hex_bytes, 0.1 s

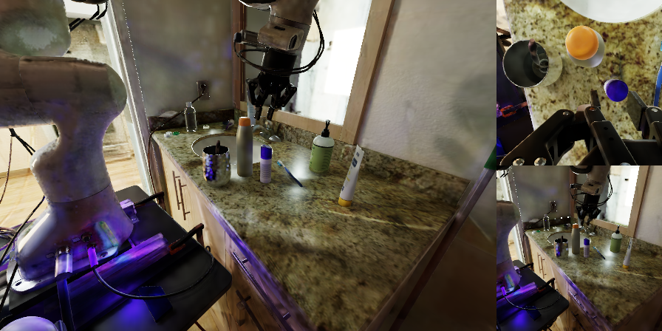R 45 115 551, -19 96 23, 93 10 35, 34. Camera 327, 1 44 90, 100 -2 0

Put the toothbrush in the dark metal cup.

8758FC88B7C76B382E8F2
